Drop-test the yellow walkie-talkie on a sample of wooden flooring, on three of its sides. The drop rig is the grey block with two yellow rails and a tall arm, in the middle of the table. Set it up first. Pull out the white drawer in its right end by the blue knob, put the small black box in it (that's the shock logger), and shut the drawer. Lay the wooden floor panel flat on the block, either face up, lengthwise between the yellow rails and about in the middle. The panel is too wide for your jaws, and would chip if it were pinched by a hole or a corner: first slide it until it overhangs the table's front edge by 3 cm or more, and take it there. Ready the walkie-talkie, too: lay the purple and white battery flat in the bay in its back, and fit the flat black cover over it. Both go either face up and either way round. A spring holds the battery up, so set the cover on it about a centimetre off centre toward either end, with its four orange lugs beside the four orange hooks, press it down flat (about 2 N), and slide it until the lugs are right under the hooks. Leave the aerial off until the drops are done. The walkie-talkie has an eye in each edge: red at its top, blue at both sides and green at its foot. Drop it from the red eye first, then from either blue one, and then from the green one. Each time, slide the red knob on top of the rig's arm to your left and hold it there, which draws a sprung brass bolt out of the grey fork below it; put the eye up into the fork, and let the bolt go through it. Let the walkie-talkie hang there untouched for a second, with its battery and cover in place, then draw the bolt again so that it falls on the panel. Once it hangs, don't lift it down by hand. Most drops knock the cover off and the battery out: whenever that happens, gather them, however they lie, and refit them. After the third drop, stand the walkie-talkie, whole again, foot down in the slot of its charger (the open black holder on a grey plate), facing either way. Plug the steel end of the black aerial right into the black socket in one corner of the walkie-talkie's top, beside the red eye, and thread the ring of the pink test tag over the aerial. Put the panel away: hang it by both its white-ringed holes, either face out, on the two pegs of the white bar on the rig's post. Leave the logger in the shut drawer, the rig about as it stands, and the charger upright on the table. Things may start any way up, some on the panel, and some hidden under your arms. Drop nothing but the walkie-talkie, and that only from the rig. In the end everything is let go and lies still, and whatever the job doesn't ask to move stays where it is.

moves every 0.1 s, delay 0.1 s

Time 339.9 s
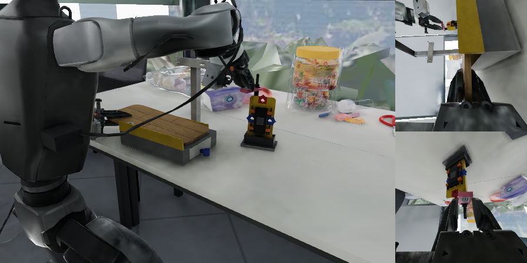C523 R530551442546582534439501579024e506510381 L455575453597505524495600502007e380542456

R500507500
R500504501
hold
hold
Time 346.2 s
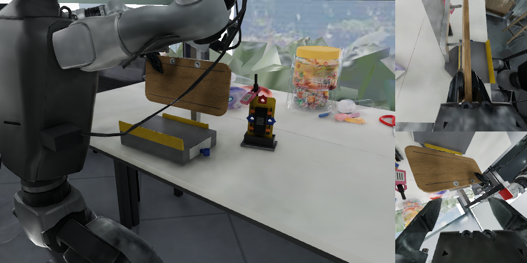C523 R500520436470564571411455503085e502503368 L475547464549573453445484418007e411517471

hold
L500501501
L501501502
L502502503
L502503504
L502503506
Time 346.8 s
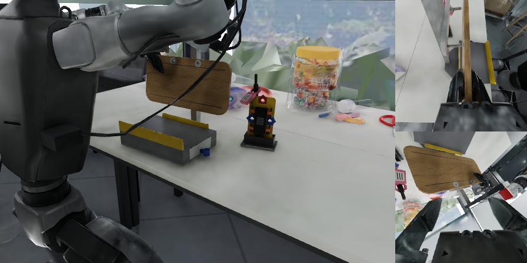C523 R500520436470564571411455503085e502503368 L476547464549572452444484419007e412517471

L503503506
L503502506
L503502505
L502501504
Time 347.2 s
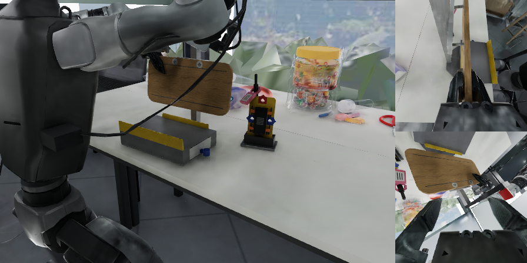C523 R500520436470564571411455503085e502503368 L477548466549572452445483418007e413517471

L501501502
hold
hold
hold
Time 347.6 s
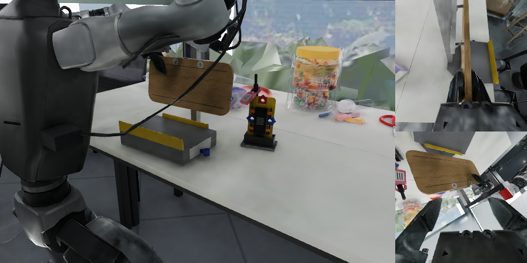C523 R500520436470564571411455503085e502503368 L477548466549572452445484418007e414517470

L502501503504500500493
L503502505506500498493
L505502507508500497493
L505503508508500496493
L503503506505500498493
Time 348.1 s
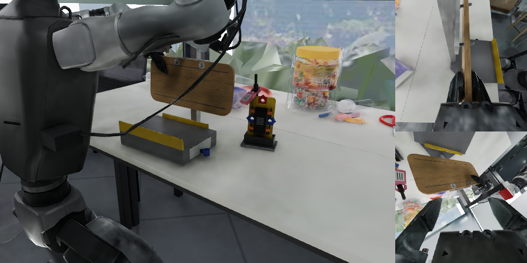C523 R500520436470564571411455503085e502503368 L478549468551574456444490417007e414517470

L501502503
L500502502
hold
hold
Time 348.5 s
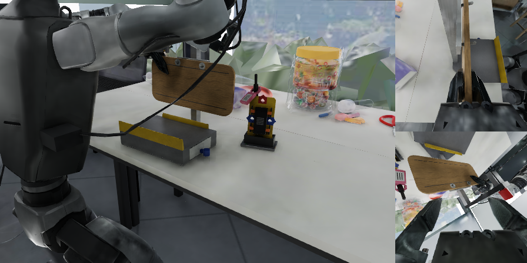C523 R500520436470564571411455503085e502503368 L479549469552575458444493418007e414517470

L500501501500500500525
L500501501500500500526
L500501500500499501519
L499502500
hold
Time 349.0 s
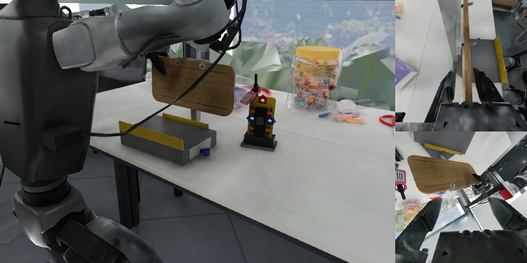C523 R500520436470564571411455503085e502503368 L479549469552575458444493418031e414517470

hold
hold
L490499507
L480498515
L473498518
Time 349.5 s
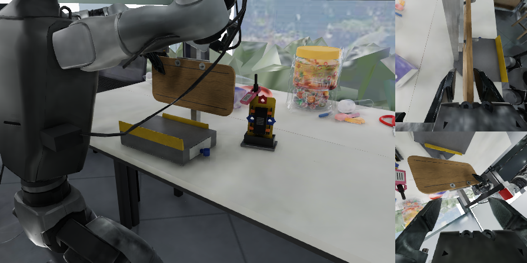C523 R500520436470564571411455503085e502503368 L477549471552575460445493417032e412517471

L473497518
L475497517
L479497515
L482498512
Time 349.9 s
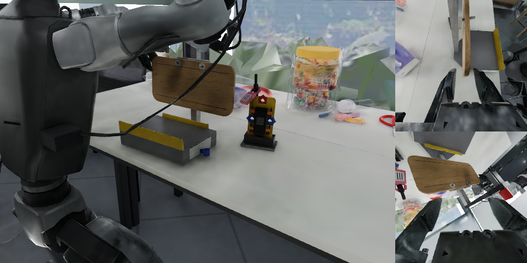C523 R500520436470564571411455503085e502503368 L468548477552575459444493417032e406516471

L489499507
L491499506
L491499507
L491499507
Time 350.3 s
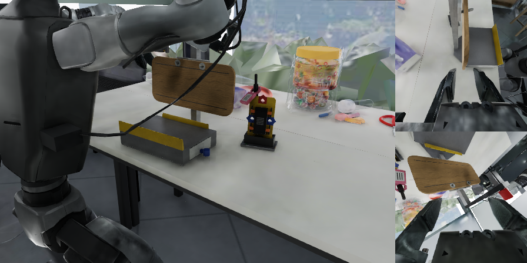C523 R500520436470564571411455503085e502503368 L463547480552575459444493418032e404516471

L492500506
L492500506
L492500506e496494499
L492500506e496493499
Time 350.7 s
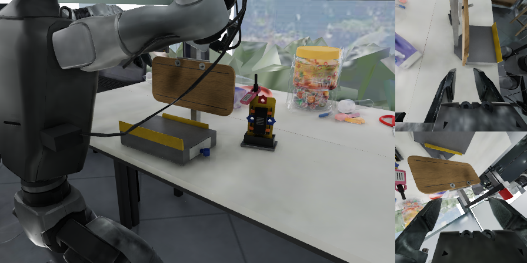C523 R500520436470564571411455503085e502503368 L461547482552575459444494417032e402516471

L494500503
L497501501
hold
hold
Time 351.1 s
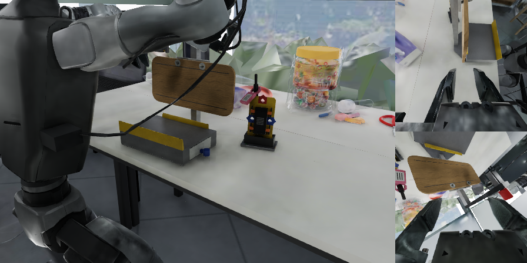C523 R500520436470564571411455503085e502503368 L459547483551576459444493418032e402514471

hold
hold
hold
hold
hold
